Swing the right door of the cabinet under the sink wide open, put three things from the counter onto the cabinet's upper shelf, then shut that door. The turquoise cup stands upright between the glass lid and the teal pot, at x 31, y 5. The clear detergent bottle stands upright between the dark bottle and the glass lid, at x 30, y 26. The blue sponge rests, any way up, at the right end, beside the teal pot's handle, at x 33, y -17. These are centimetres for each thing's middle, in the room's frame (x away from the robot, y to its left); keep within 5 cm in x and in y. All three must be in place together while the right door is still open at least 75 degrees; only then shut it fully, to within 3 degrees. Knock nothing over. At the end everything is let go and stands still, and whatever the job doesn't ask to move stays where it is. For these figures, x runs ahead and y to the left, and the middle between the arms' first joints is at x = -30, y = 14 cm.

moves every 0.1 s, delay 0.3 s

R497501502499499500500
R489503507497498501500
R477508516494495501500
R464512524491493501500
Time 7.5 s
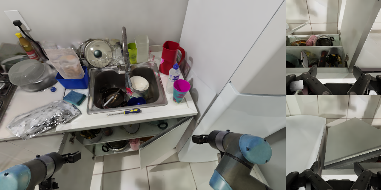C554 R567676315492589546401498487087 L411675293495589545401500489088

R451518529489491500500
R438522531488490498500
R428527530488489496500
R420530527489489495500
R419531520491490494500
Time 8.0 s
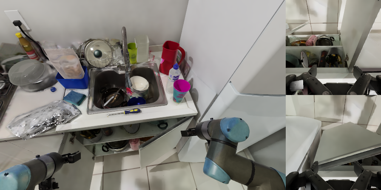C554 R553681324488593534403495478087 L411675293495589545401500489088

R423529514493491494500
R437524507495493494500
R459516503497496496500
R482508501
R496502501
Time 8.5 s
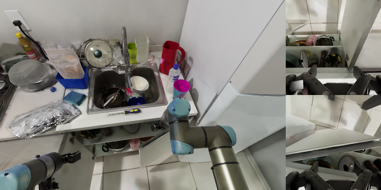C554 R522693333491598519407498464087 L411675293495589545401500489088

hold
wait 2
R500506500
R500512500
R500517499
R500514499
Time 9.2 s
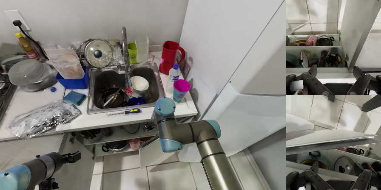C554 R512697334494599516408500461087 L411675293495589545401500489088

R500514499
R501515499
R501517499
R501512499
R502510499501501500500
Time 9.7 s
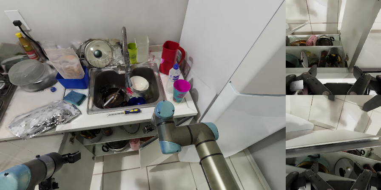C554 R512703334494599516408500461087 L411675293495589545401500489088

R504510499
R506509498502503500500
R507505498502503500500
R508502498503504500500
R509501498503503500500
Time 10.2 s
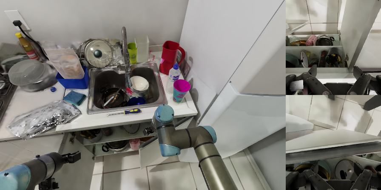C554 R512709334494598517408501462087 L411675293495589545401500489088

R509499498503504500500
R509499498503504500500
R508499498503504500500
R509500498503504500500
R509499498503504500500
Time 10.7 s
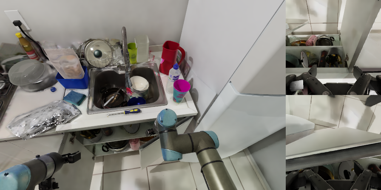C554 R516709333495598521406502467087 L411675293495589545401500489088

R511500498503505500500
R512499497504505500500
R514500496504506500500
R516499496505507500500
R517500496505508500500
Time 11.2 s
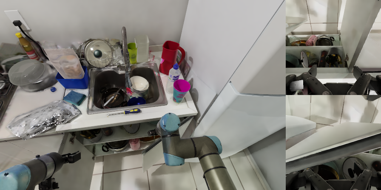C554 R520709333496596526404504473087 L411675293495589545401500489088

R515500497505507500500
R515500497505507500500
R515499497506507500500
R517499496506508500500
R513500496504506500500
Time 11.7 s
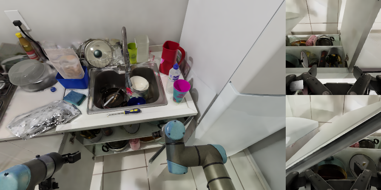C554 R526709331500594534401505484087 L411675293495589545401500489088

R514500497504506500500
R514500497505506500500
R517499496506508499500
R513499497504506499500
R513499497504506500500
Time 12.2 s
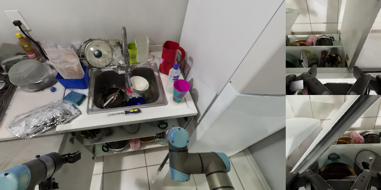C554 R532709330503592540400506493087 L411675293495589545401500489088

R514500497505506500500
R517500496506507500500
R513500497504506500500
R513499497504506500500
R514500496504506500500
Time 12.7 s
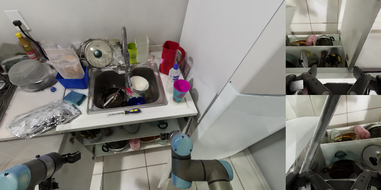C554 R538709329508588546400507504087 L411675293495589545401500489088

R517500496506507500500
R514500497504506500500
R513499497505506500500
R514499496504507500500
R517500496506508500500
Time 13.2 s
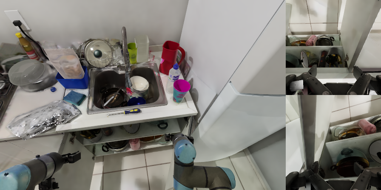C554 R546709327513584552401506515087 L411675293495589545401500489088

R513500497504506500500
R513500497504505499500
R514499496504506500500
R517500496506508500500
R514500497505506500500
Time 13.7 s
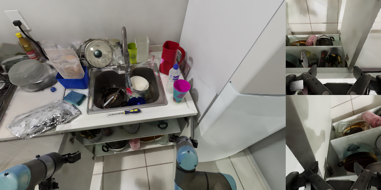C554 R552709326519580556403505525087 L411675293495589545401500489088

R512500497504506500500
R514499496504506500500
R516500496505508500500
R514500497505506499500
R510495498504506500500
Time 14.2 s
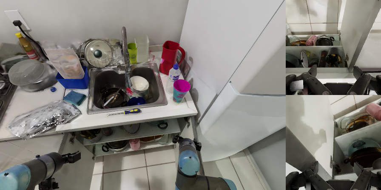C554 R558708324524576560406503534087 L411675293495589545401500489088

R509490498504506500500
R508489498504506500500
R502488499503503500500
R496487501
R493484502
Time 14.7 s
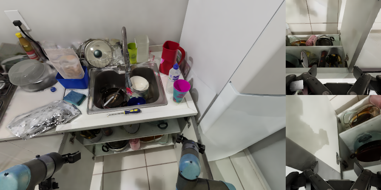C554 R563706323531572562410501544087 L411675293495589545401500489088

R494488501
R495489501
R494489501
R496491501
R498497500
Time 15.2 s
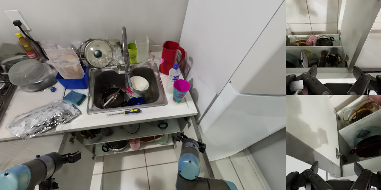C554 R562701324532571563411500546087 L411675293495589545401500489088

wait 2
R499499504500500499500
R498493514503498498500
R496485528506497497500
R493478541510495496500
R489475550512494495500
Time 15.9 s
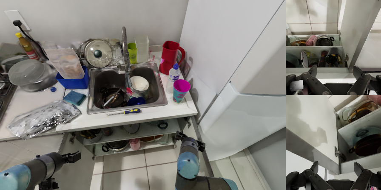C554 R561698325532570563411500545087 L411675293495589545401500489088

R486474556514493494500
R483474558515494494500
R481476556516494494500
R480480551516494494500
R480485544514495494500
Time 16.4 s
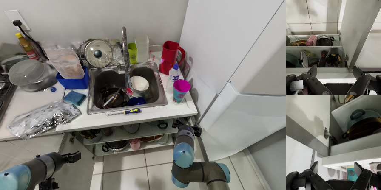C554 R557689342531558575408500539087 L411675293495589545401500489088

R481489536512496496500
R484493527509497497500
R490496516506498498500
R494498507
R499499501
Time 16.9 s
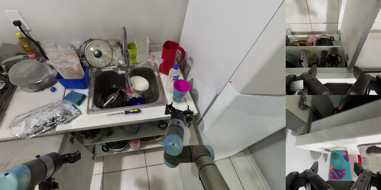C554 R549680364529536589405500531087 L411675293495589545401500489088

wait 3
R501500506
R502500512
R503501517
R503501516
R502501513
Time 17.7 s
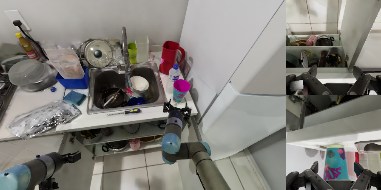C554 R547679369528531591404500530087 L411675293495589545401500489088

R503501512
R503502511
R504501511
R502501510
R503501509
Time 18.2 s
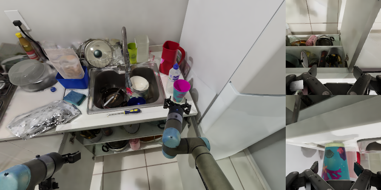C554 R548680375528531591404500530087 L411675293495589545401500489088

R502502508
R503501507
R502500507
R502501507
R501501506
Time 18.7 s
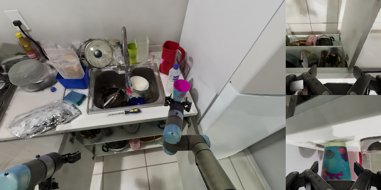C554 R549680379528531591404500530087 L411675293495589545401500489088

R501501505
R501500504
R501501504
R501501504
R501501504
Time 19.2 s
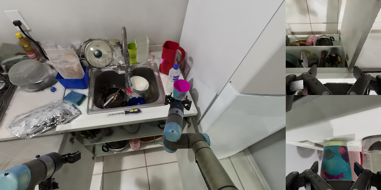C554 R550680382528531591404500530087 L411675293495589545401500489088

R501500504
R501501503
R501500503
R501501503
R501501504
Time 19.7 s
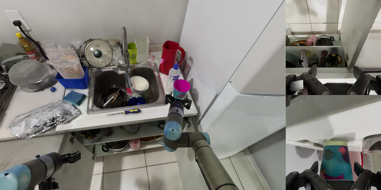C554 R550680383528531591404500530087 L411675293495589545401500489088

R501501503
R501501503
R501501503
R501501504
R501500503
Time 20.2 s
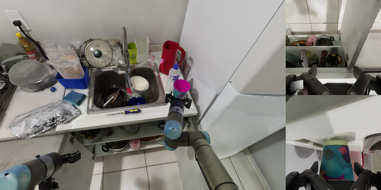C554 R551680384528531591404500530087 L411675293495589545401500489088

hold
hold
hold
hold
R500500500500500500460
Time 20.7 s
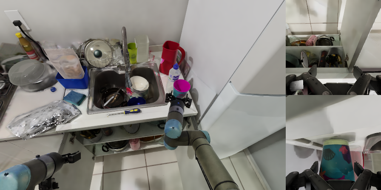C554 R551680385528531591404500530087 L411675293495589545401500489088

R500500500500500500460
R500500500500500500460
R500500500500500500460
R500499500500500500460
R500499500500500500460
R500493500
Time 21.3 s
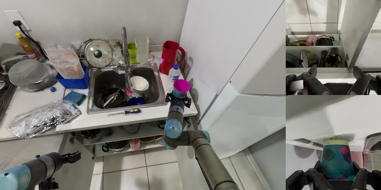C554 R551681385528531591404500529076 L411675293495589545401500489088

R500487499
R500485499
R500491499
R500496500
hold
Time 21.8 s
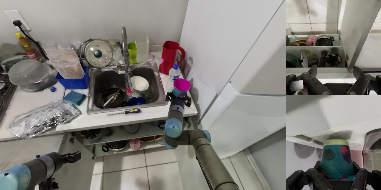C554 R551678386528531591404500529076 L411675293495589545401500489088

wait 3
R495495487500501500490
R484487453500504501490
R475481411499507501490
R476479383500509501490
R486484386500508499490
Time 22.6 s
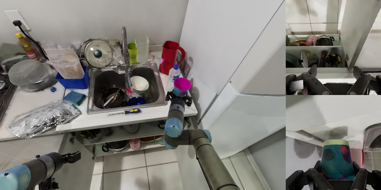C554 R550676383529531591405500530076 L411675293495589545401500489088

R494491417501506499490
R498498460
R499500489
R500501500
hold
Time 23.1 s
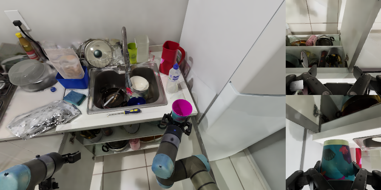C554 R543669341539531587409500541076 L411675293495589545401500489088

hold
R496511500
R487536500499502502490
R474570496497504502490
R465597487497505502490
R463609471498505501490
R468606457500505500490
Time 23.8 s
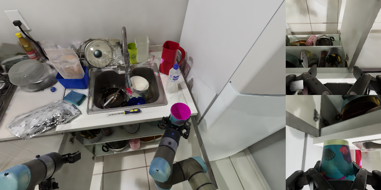C554 R540676339540532586409499542076 L411675293495589545401500489088

R477590449501505498490
R486568452502504497490
R494541466502502498490
R498518484
R500504496
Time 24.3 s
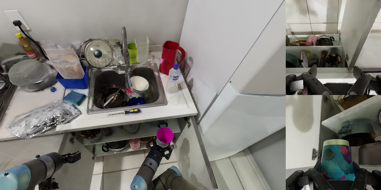C554 R526720324547533582413500549076 L411675293495589545401500489088

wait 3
R498503503
R493510511498497501490
R485520524496494502490
R478529537495490504490
R473536548495487504490
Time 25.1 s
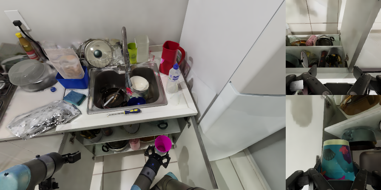C554 R525727319548531582413500550076 L411675293495589545401500489088

R470539555495483504490
R468541559496481503490
R468540559499479502490
R471538557501479501490
R475534551503478500490
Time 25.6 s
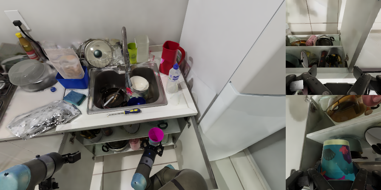C554 R514741337529539587406498533076 L411675293495589545401500489088

R479530545504480499490
R484526536506481498490
R488521528506485497490
R493516519506488498490
R496510511504493498490
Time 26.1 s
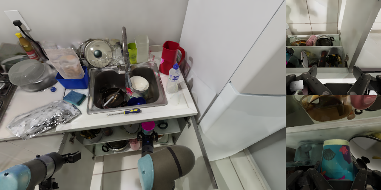C554 R502757361499537593400497500076 L411675293495589545401500489088

R499505505502497499490
hold
hold
hold
hold
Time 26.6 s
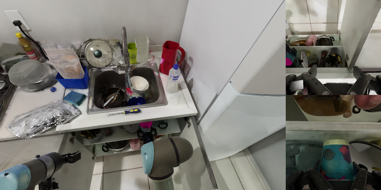C554 R500762367487531594401500486076 L411675293495589545401500489088

R500502500
R500503500
R500503500
R500502500
R500502500
R500503500
R500503500
R500503500
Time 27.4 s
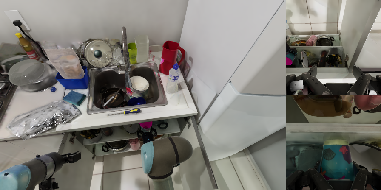C554 R500763368487531594401500487076 L411675293495589545401500489088

R500502500
R500502500
R500502500
hold
hold
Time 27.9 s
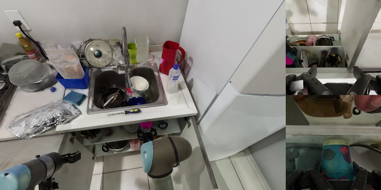C554 R500764368487531594401500487076 L411675293495589545401500489088

hold
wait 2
R500500500500500500514
R500500500500500500511
R500500500500500500511
R500499500500500500507
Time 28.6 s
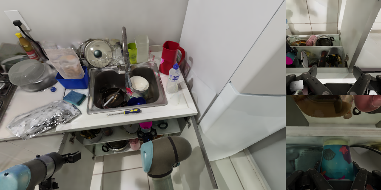C554 R500765368487531594401500487076 L411675293495589545401500489088

hold
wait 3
R502492488497502500500
R508479459492507500500
R516467429487512500500
R518470430489511499500
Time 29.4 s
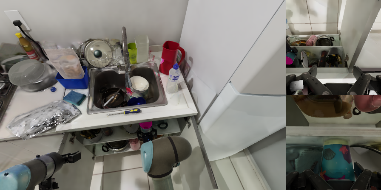C554 R500764367487531594401500487087 L411675293495589545401500489088

R512483460494506499500
R504496489
hold
hold
hold
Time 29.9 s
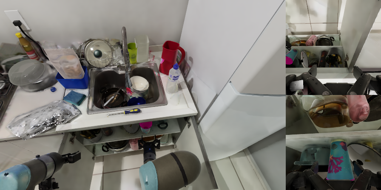C554 R505755345499544590400500499087 L411675293495589545401500489088

R501493501501501500500
R503474503503503499500
R505446504506505499500
R508419502509507498500
R512402496511509499500
R517393488511510499500
R520395480511511500500
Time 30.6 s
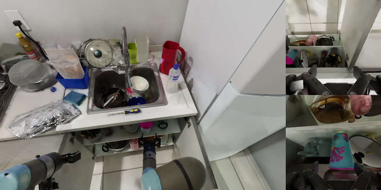C554 R506743346503540592400501503087 L411675293495589545401500489088

R522404475510510500500
R520425474508508500500
R514451481505505500500
R506478491
R501494498
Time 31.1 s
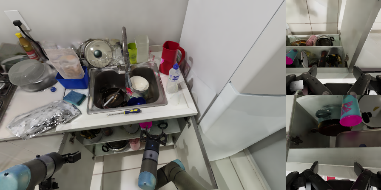C554 R513702340517525595402501518087 L411675293495589545401500489088

hold
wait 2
R500497508
R502488529498500500500
R507474559497500500500
R517460582495500500500
